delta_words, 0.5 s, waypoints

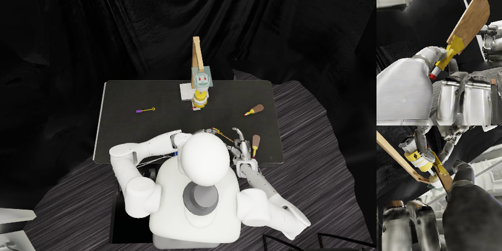R 231 1080 335, -81 1 59, -55 34 -76, 86, tips -54 -53 202, -52 -152 201, -17 -80 100, 3 -81 93, 21 -87 83. L 171 1072 362, 82 -56 8, 57 82 -6, 12, tips -31 92 193, -31 113 195, -13 80 100, 8 81 93, 26 87 83. Camera 1275, 1 94 35, 100 -1 0

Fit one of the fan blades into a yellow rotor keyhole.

R left 7 up 5 near 6 tipaway 2 ccw 1 tipright 1 close 1t500500500i500500500 L right 0 tipaway 0 close 12t500500500i500500500r500500500
